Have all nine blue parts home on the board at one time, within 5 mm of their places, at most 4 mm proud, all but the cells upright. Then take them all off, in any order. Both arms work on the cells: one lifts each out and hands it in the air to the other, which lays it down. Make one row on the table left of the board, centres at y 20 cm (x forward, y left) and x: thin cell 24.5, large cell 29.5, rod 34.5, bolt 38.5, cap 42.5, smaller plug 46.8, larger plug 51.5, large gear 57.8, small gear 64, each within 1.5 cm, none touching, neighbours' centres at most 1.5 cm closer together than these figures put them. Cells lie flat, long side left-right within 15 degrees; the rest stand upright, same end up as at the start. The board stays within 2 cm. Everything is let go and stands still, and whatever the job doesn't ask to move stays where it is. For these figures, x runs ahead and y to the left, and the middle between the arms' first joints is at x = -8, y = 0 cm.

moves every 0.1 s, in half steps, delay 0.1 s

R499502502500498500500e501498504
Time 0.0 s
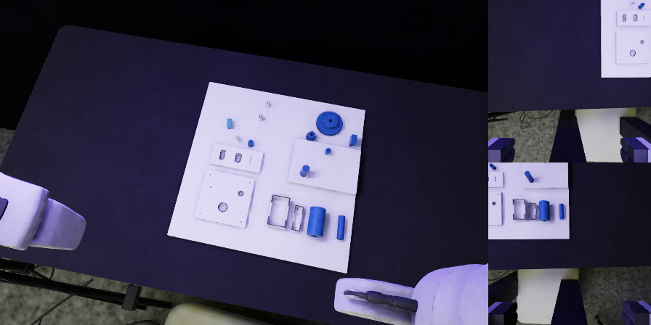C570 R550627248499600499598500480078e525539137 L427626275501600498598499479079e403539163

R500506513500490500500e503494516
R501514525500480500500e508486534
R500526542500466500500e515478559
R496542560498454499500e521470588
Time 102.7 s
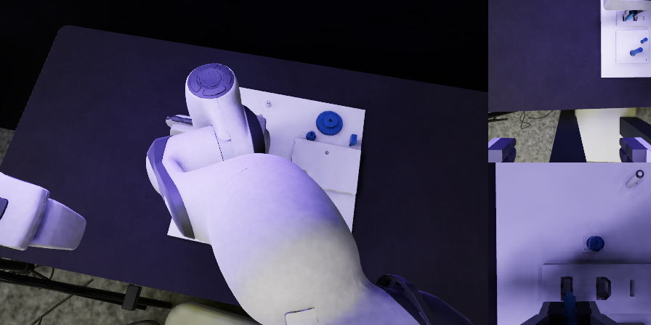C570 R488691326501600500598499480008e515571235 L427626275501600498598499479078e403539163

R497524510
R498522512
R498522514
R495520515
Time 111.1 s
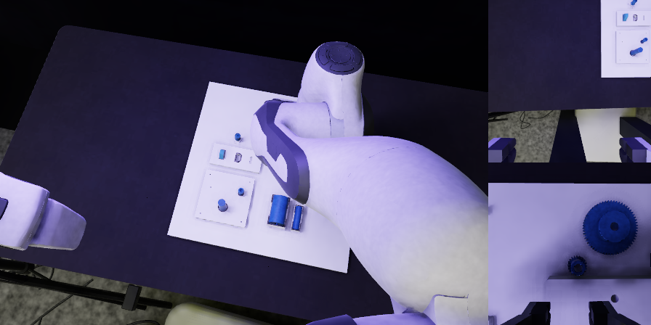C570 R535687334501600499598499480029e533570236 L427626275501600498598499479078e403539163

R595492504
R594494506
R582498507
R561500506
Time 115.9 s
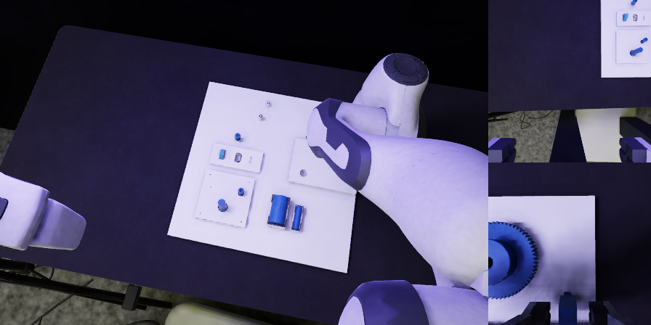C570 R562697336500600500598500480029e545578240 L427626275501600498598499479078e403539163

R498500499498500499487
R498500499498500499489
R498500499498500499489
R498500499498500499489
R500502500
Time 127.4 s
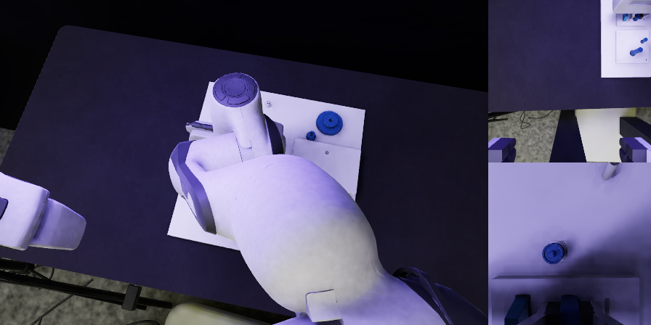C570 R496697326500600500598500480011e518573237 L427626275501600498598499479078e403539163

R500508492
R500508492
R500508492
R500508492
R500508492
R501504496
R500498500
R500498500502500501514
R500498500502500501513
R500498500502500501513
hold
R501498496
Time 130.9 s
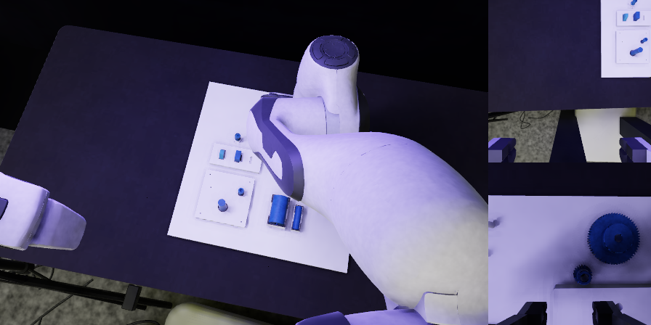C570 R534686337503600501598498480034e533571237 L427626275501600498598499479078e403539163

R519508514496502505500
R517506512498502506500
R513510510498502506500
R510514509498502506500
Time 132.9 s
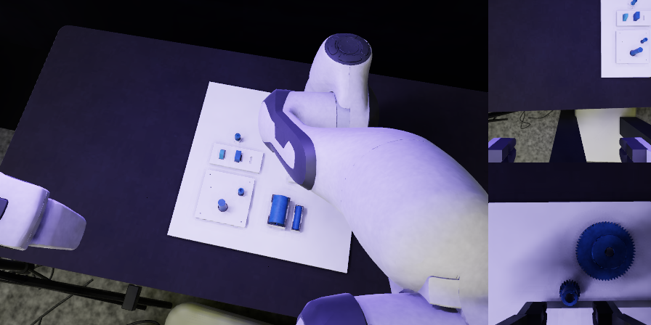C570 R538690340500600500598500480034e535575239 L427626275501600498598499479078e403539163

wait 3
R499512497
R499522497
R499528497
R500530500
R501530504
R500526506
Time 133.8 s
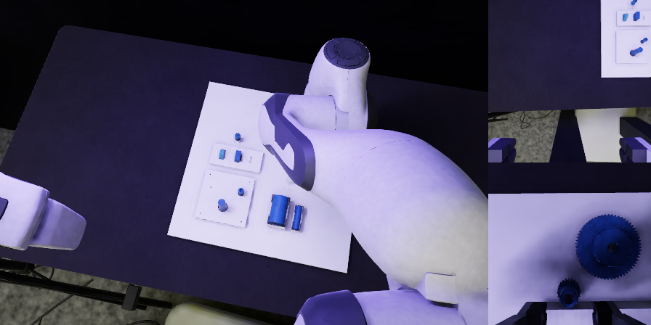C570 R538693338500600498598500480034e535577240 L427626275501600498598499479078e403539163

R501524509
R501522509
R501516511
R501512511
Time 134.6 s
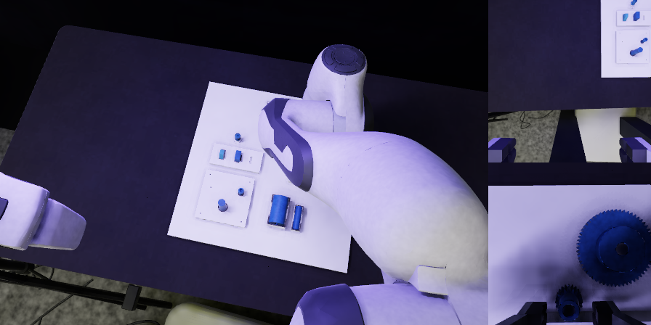C570 R538696339500600499598500480034e535579241 L427626275501600498598499479078e403539163

R501504504
hold
hold
hold
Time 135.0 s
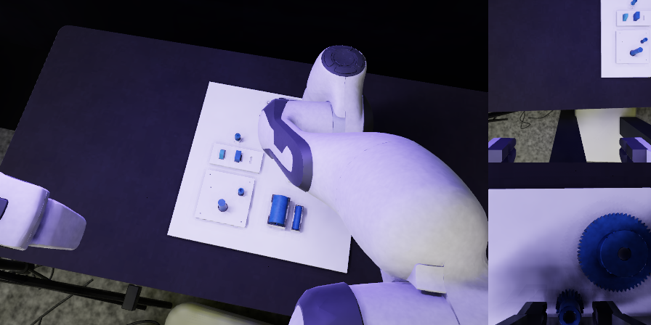C570 R538697339500600500598500480034e535580241 L427626275501600498598499479078e403539163

R500498500500500500466
R500498500500500500466
R500498500500500500483
R501500498500500500486
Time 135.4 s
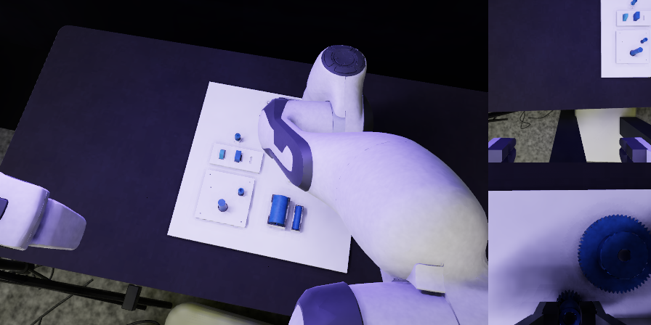C570 R538697340500600500598500480014e535579241 L427626275501600498598499479078e403539163

R501500498500500500486
R501500498500500500486
R501502498
R501504498
R501504498
R501504498
R501504498
R501504498
R501504498
R501504498
R501504498
R501504498
R499498496
R500490494
R500478494
R500468492
R492436500
R485406508
R461410525
R440428538
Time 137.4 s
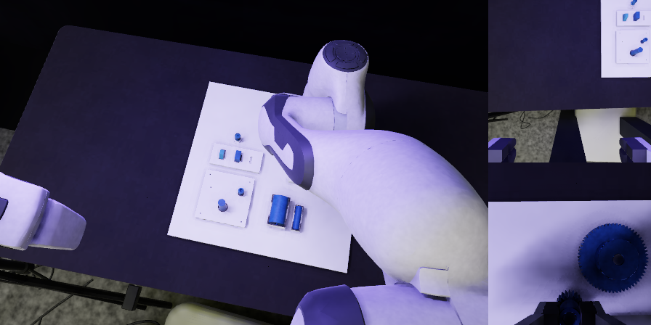C570 R538692341500600501598500480014e535578241 L427626275501600498598499479078e403539163

R421454551
R435478541
R435492547
R440500552
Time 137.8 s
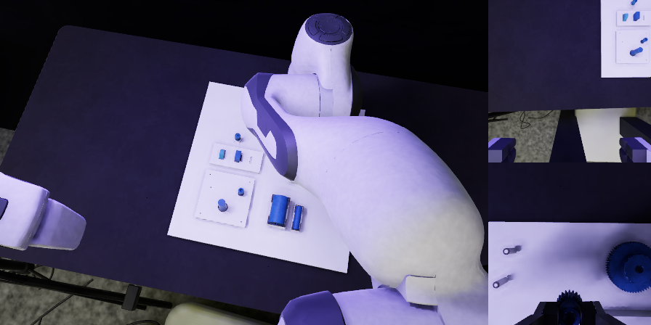C570 R530685346499600501598501482014e532577241 L427626275501600498598499479078e403539163

R443498556496506499490
R450496552499506497490
R454494546
R460494540
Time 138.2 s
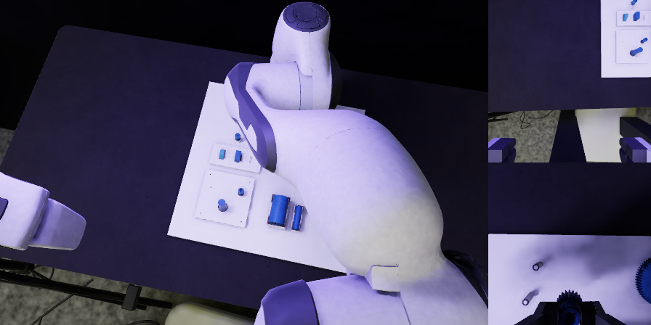C570 R521686353499600501598501482014e529585244 L427626275501600498598499479078e403539163

R467494534497504497490
R472492529497504497490
R475492526499506497490
R478490523499506497490
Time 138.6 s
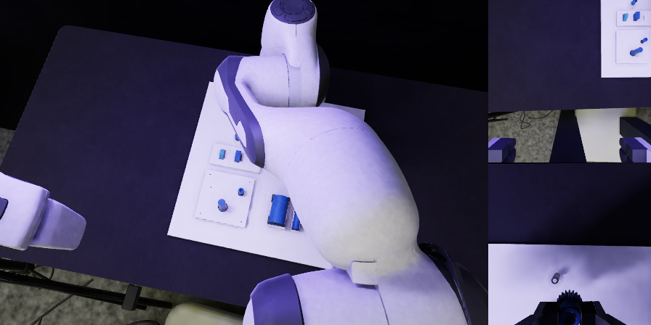C570 R517687357499600501598501482014e527591246 L427626275501600498598499479078e403539163

R482494517499506497490
R483498514497506497490
R486502510497506497490
R487498508499506497490
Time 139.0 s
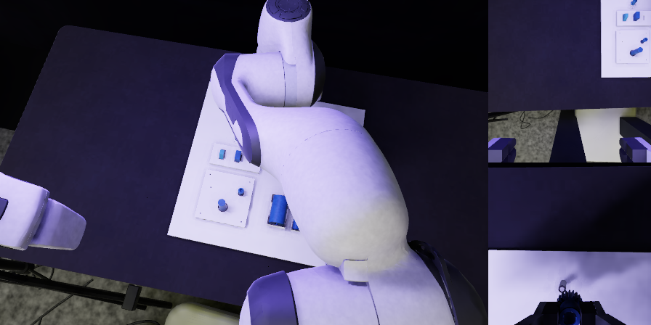C570 R516689358499600501598501482014e526594246 L427626275501600498598499479078e403539163

R489494507
R490488505
R489484507
R489482507
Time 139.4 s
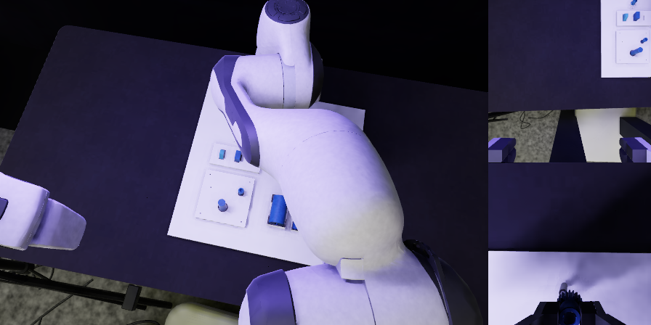C570 R515690359499600501598501482014e526596247 L427626275501600498598499479078e403539163

R491486503
R496492501
hold
R504500499
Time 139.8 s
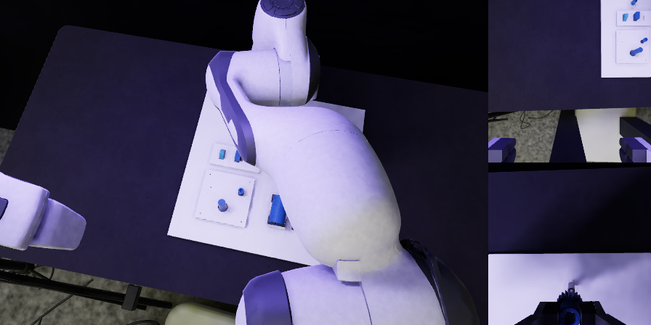C570 R514688360499600501598501479014e525596247 L427626275501600498598499479078e403539163

R506502500
R506502500
R506502500
R506500502
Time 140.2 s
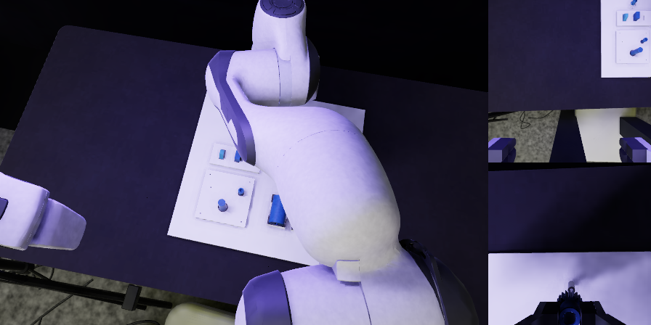C570 R514688359499600500598501479014e525596247 L427626275501600498598499479078e403539163

hold
hold
hold
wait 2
R500506500
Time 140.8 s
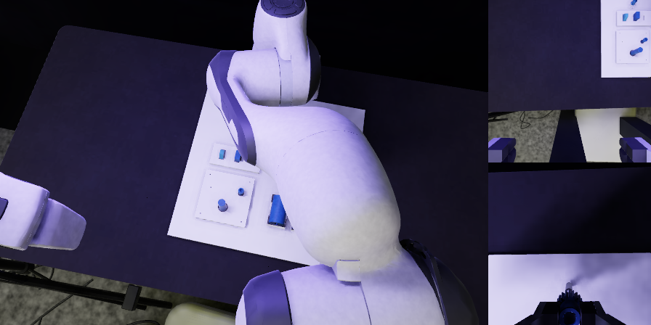C570 R514688360500600500598500479014e525596247 L427626275501600498598499479078e403539163

R499512502
R499516502
R499518504
R499518504
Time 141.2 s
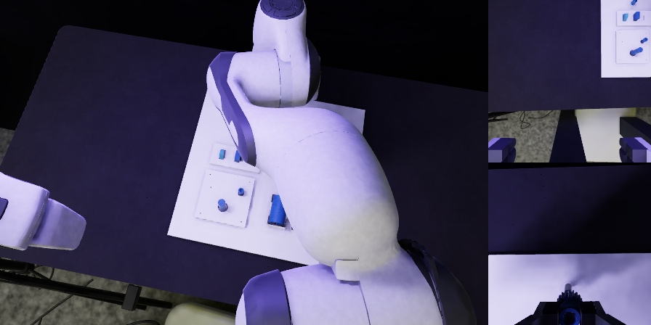C570 R514689360500600500598500479014e525597247 L427626275501600498598499479078e403539163

R499516504
R497512503
R497508503
R497506503
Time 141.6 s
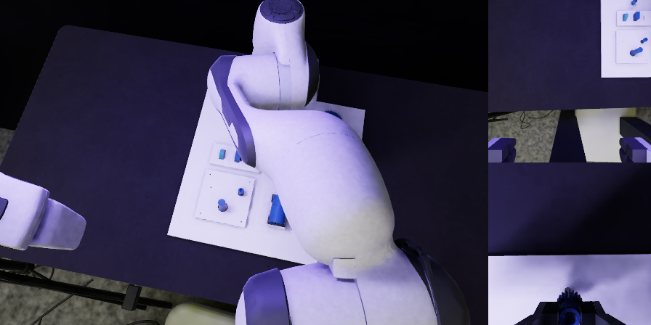C570 R514692360500600500598500479014e525599248 L427626275501600498598499479078e403539163

R499504502
R499504502
R499504504
R499504504
R499504504
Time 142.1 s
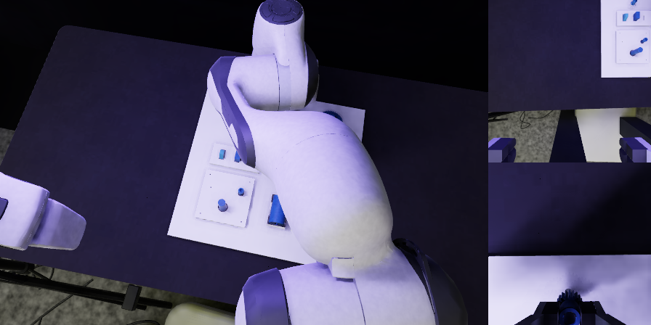C570 R514693360500600500598500479014e525600248 L427626275501600498598499479078e403539163

R498504506
R498504506
R498502506
R499502504
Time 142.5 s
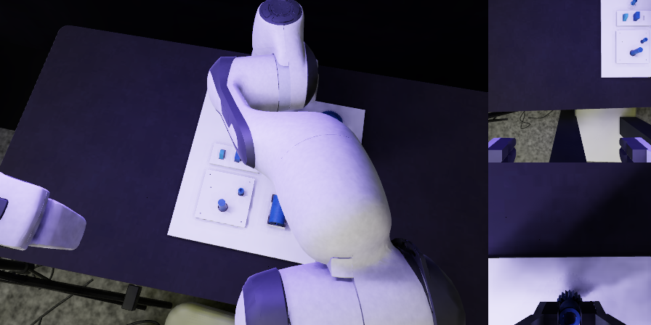C570 R514693360500600500598500479014e525601248 L427626275501600498598499479078e403539163

R501500504
hold
R501498504
R501498504
R501498504
R501498504
R501498504
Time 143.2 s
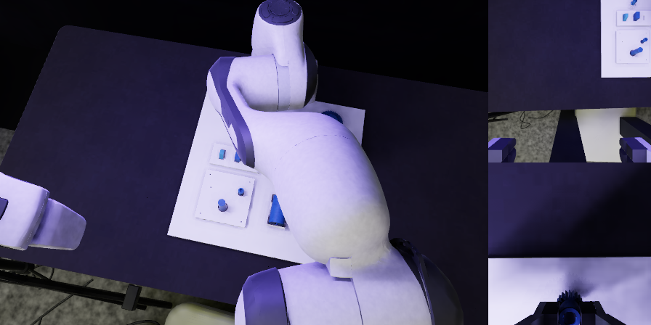C570 R514694360500600500598500480014e525601248 L427626275501600498598499479078e403539163

R500502500
R501508498
R500512494
R500518492
R500520492
R500522492
R500522492
R500522492
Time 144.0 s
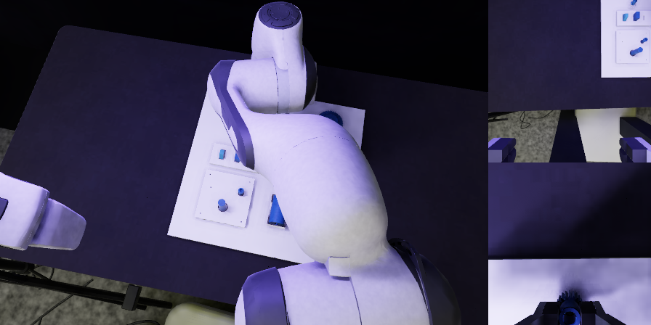C570 R514696360500600500598500480014e525602248 L427626275501600498598499479078e403539163

R500516492
R500512492
R500508492
R500508492
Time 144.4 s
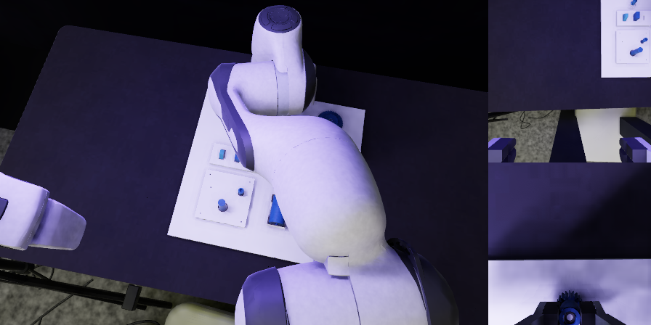C570 R514697360500600501598500480014e525603248 L427626275501600498598499479078e403539163

R500508492
R500508492
R500508492
R500508492
R501504496
R500500500
R500500500498500499518
R500500500498500499518
R500500500498500499518
hold
R499496502
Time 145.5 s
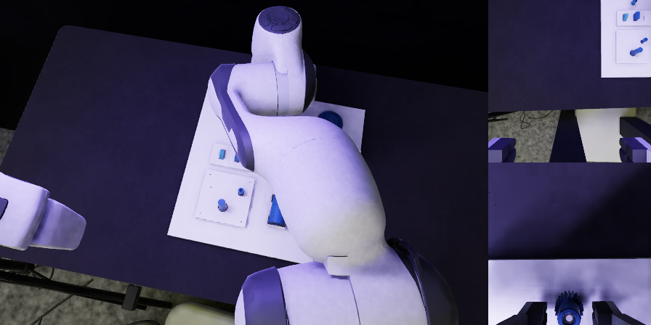C570 R514697360500600500598500480032e525603248 L427626275501600498598499479078e403539163

R499494502
R500496500
hold
R499488496
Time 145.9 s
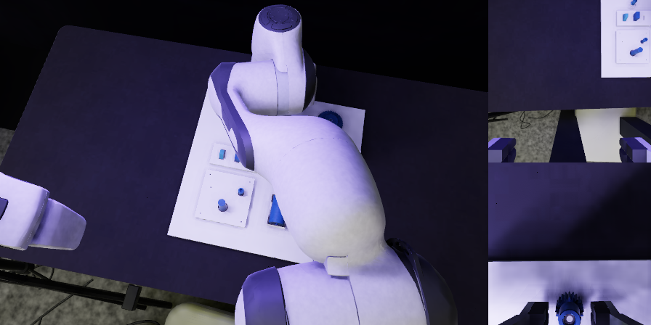C570 R514697360500600500598500480031e525604248 L427626275501600498598499479078e403539163

R500476494
R505448491
R508420488
R537426476497500501521
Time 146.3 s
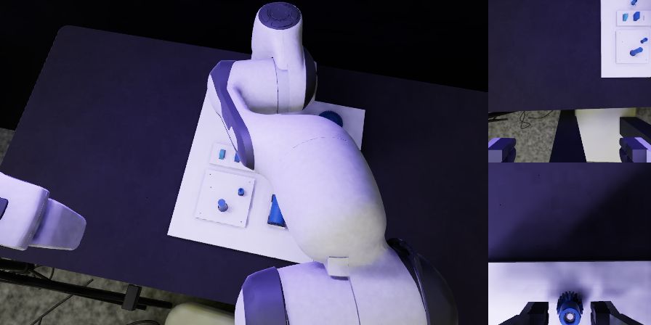C570 R514695361500600501598500480031e525602248 L427626275501600498598499479078e403539163

R564442463497500501521
R582466452496500501511
R594486446
R595494444499496504500
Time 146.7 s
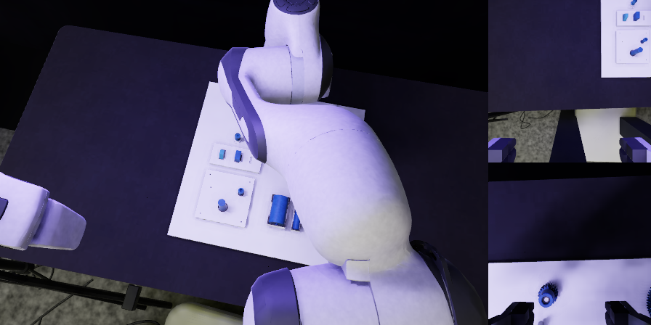C570 R522687360502600500597498477052e528595247 L427626275501600498598499479078e403539163

R588496446499494504500
R584494445499494504500
R575490448499494504500
R563488453501494504500
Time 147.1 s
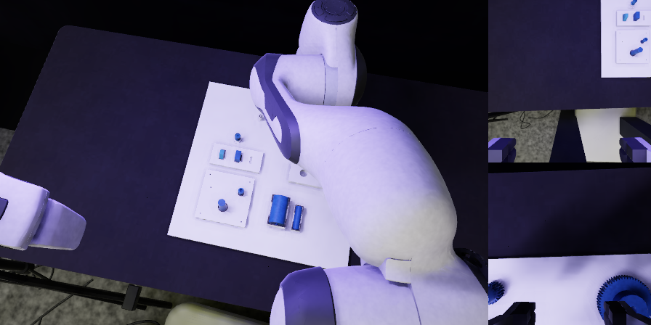C570 R537688355502600500597498477051e534590245 L427626275501600498598499479078e403539163

R547488458501494504500
R535490461501494504500
R528494465501496504500
R523496467501496504500
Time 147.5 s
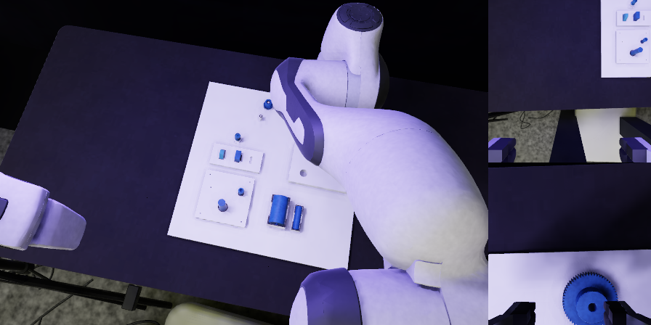C570 R545688352502600499597498478051e537587244 L427626275501600498598499479078e403539163

R520496471501496504500
R519494472501494504500
R515492473501494504500
R510496476503494505500
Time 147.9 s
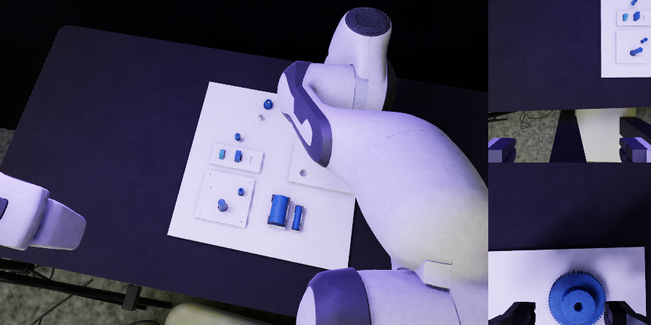C570 R549689351502600499597498478051e539586244 L427626275501600498598499479078e403539163

R507500477503496505500
R503502476503496505500
R501500477501496504500
R500496479501496504500
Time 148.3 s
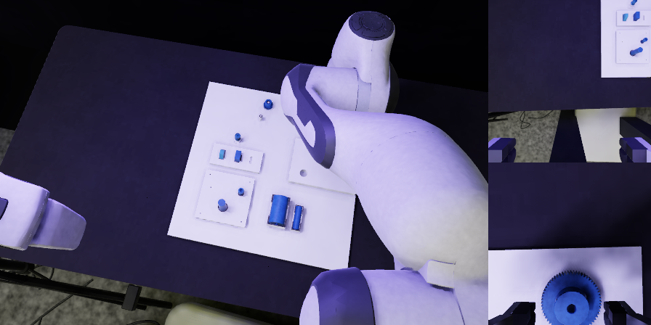C570 R550690350502600499598498478051e539586244 L427626275501600498598499479078e403539163

R500494481501496504500
R501492484501496504500
R501492484501496504500
R500494481
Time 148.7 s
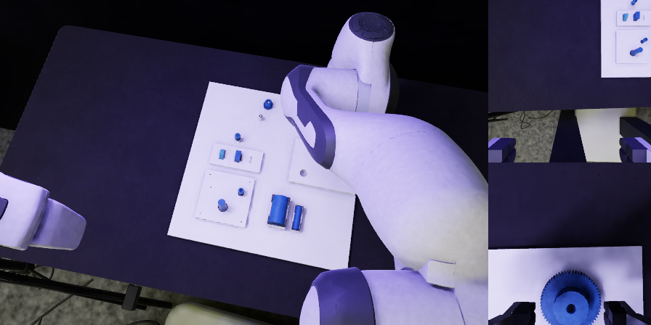C570 R550690350502600500598498479051e539586244 L427626275501600498598499479078e403539163

R498498480
R495502482
R493504487
R491504495
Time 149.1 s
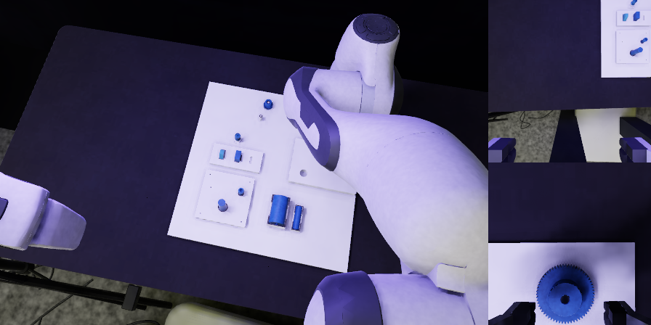C570 R551689349502600500598498480051e540584243 L427626275501600498598499479078e403539163

R494504500
R496502505
R499502504
R501502504
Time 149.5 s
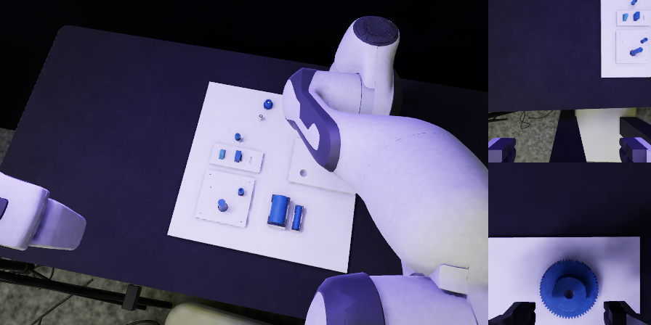C570 R550690347500600499598500480051e540583243 L427626275501600498598499479078e403539163

R501502504
R501502504
R501502504
R501502504
R501502504
R501502504
R501502504
R501502504
R501502504
R499502504
R499504502
R499504502
R499504502
hold
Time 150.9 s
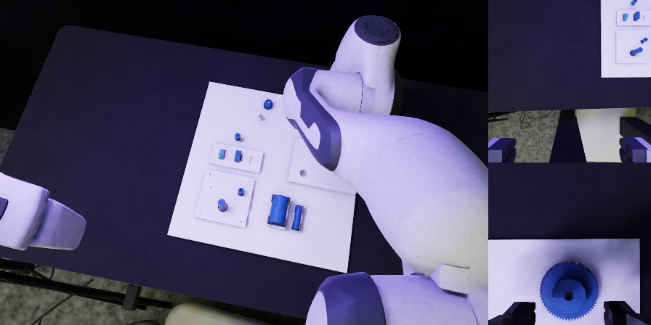C570 R550690348500600500598500480051e540583243 L427626275501600498598499479078e403539163

hold
hold
hold
R499510497
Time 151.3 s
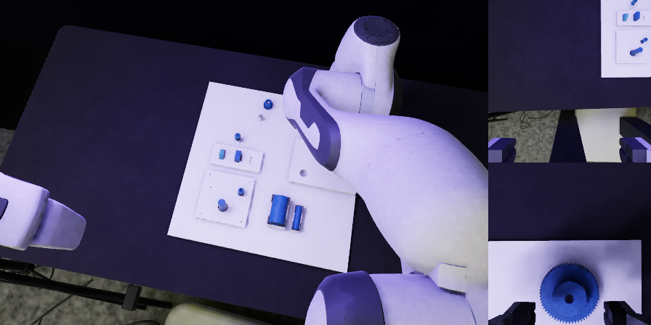C570 R550690348500600500598500480051e540584243 L427626275501600498598499479078e403539163

R499522497
R499526497
R500528500
R501526503
R501522504
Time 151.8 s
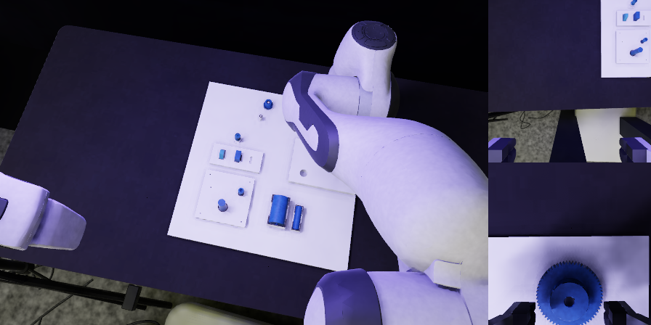C570 R550693347500600499598500480051e540585244 L427626275501600498598499479078e403539163

R501520504
R501518504
R501512504
R501508504
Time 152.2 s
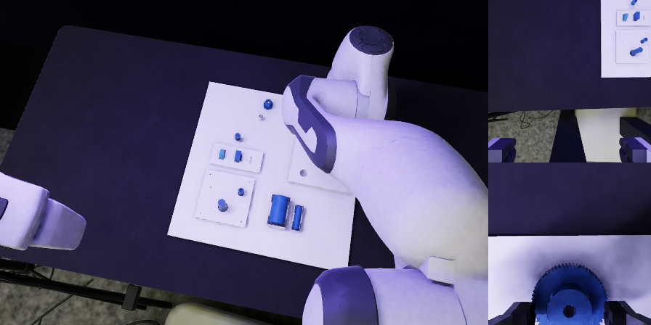C570 R550696347500600498598500480051e540587244 L427626275501600498598499479078e403539163

R501502504
R501500504
hold
hold
hold
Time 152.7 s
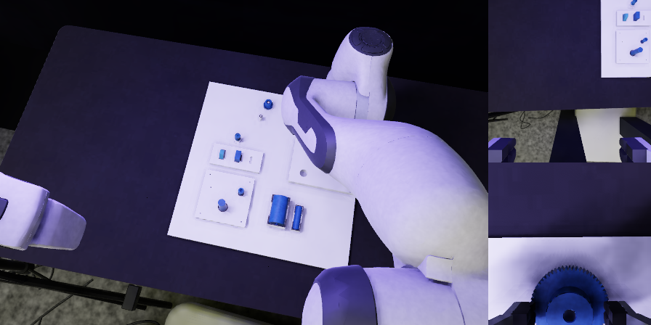C570 R550697348500600499598500480051e540588244 L427626275501600498598499479078e403539163

hold
hold
hold
R501500498500500500460
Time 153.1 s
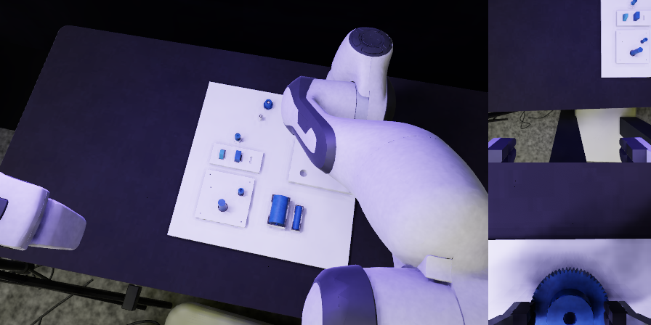C570 R550697348500600500598500480051e540588245 L427626275501600498598499479078e403539163

R501500498500500500460
R501500498500500500465
R501500498500500500468
R501500498500500500468
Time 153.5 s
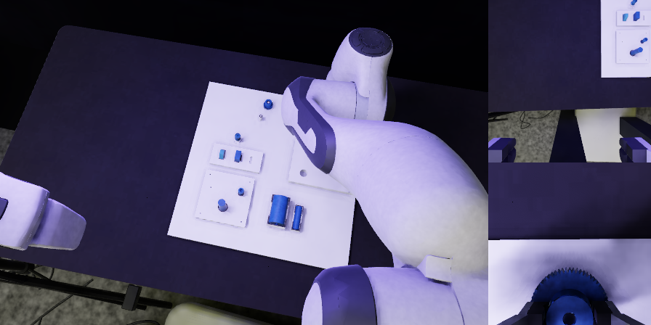C570 R550697348500600500598500480033e540588245 L427626275501600498598499479078e403539163

R501500498500500500468
R501502498
R501504498
R501504498
R501504498
R501504498
R501504498
R501504498
R501504498
R501504498
R501504498
R501492498
R501478498
R493444496
R485408495
R455410496
R425424493
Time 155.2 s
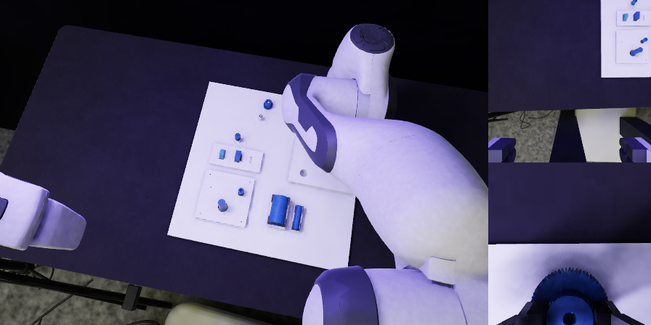C570 R549693349500600501598500480033e539587244 L427626275501600498598499479078e403539163

R402448491
R392470490
R392480490496504499490
R400482492496504499490
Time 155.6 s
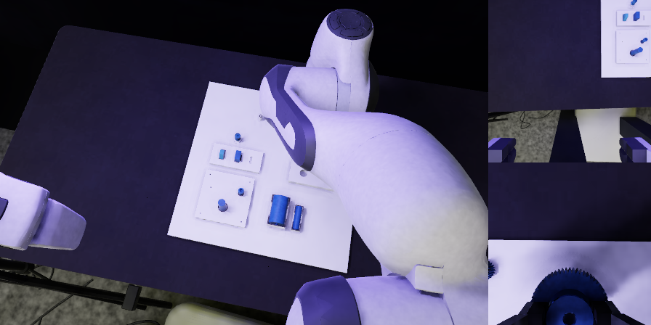C570 R536687350499600502598501482033e535583243 L427626275501600498598499479078e403539163

R405480496497504497490
R415480497497506497490
R427480500497506497490
R443480501497506497490
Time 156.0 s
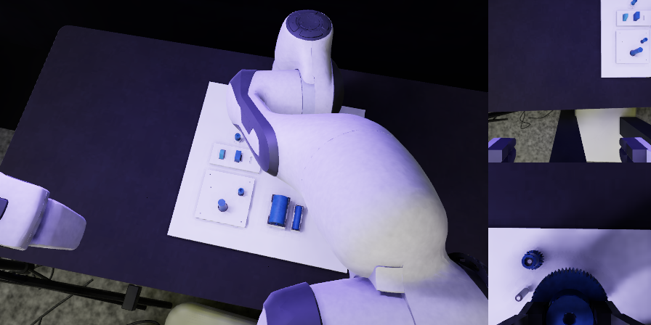C570 R521688350499600501598501482033e529583243 L427626275501600498598499479078e403539163

R455482503497504497490
R465484506497504497490
R469486507497504497490
R472488508497506497490
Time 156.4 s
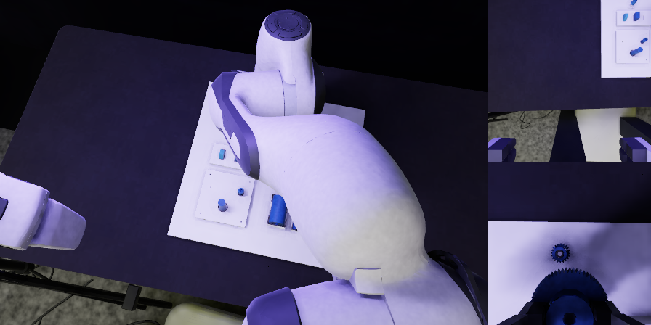C570 R514687350499600501598502482033e526583243 L427626275501600498598499479078e403539163

R472490508497506497490
R477492507497504497490
R481496509497504497490
R487502508497504497490
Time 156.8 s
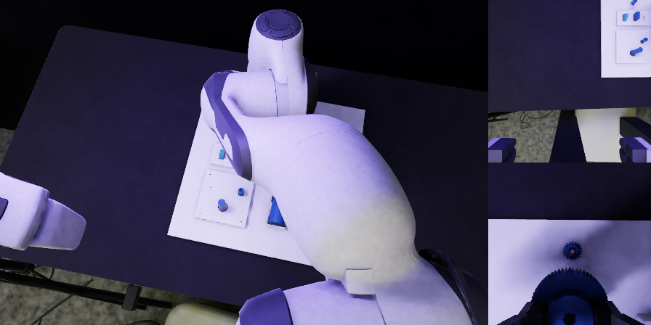C570 R511687350499600501598502482033e524583243 L427626275501600498598499479078e403539163

R489504509497506497490
R491500508497506497490
R493494508499504497490
R493490508
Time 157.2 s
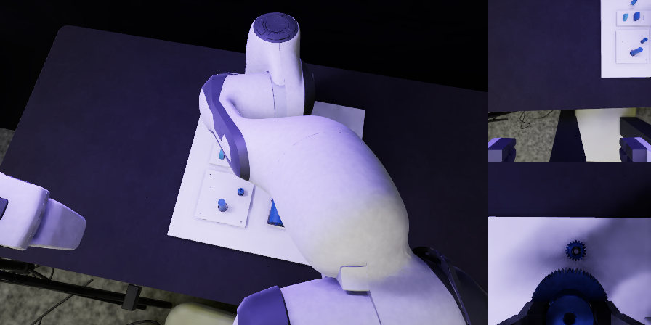C570 R510690350499600501598502482033e524585243 L427626275501600498598499479078e403539163

R493486508
R493486508
R494488506
R497492503
